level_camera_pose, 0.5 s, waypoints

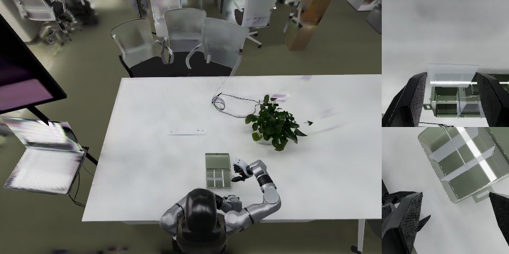R 229 1044 353, -57 82 1, 48 32 82, 64. L 202 1142 252, 0 91 42, -100 -1 2, 48. Camera 1192, -1 83 55, 100 2 0
R557761338443582501548532582064 L551785313500591542400499502048

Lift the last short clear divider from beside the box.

R557761338443582501548532582065 L551777312500591541400499501047
